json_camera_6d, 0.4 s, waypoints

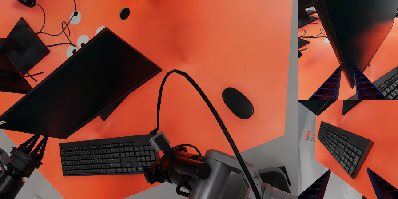R 18 192 837, -47 1 88, 77 -49 42, 83. L -372 123 922, 46 -84 30, 85 31 -43, 29. Camera 862, -42 -7 -90
{"right": {"position": [0.018, 0.192, 0.837], "rotation": [-0.434, -0.874, -0.220, 0.768, -0.487, 0.417], "gripper": 0.083}, "left": {"position": [-0.372, 0.123, 0.922], "rotation": [-0.272, -0.450, -0.851, 0.845, 0.312, -0.435], "gripper": 0.029}}

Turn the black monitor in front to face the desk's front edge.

{"right": {"position": [0.018, 0.192, 0.837], "rotation": [-0.435, -0.873, -0.221, 0.768, -0.488, 0.415], "gripper": 0.084}, "left": {"position": [-0.367, 0.122, 0.920], "rotation": [-0.276, -0.446, -0.851, 0.839, 0.320, -0.440], "gripper": 0.046}}
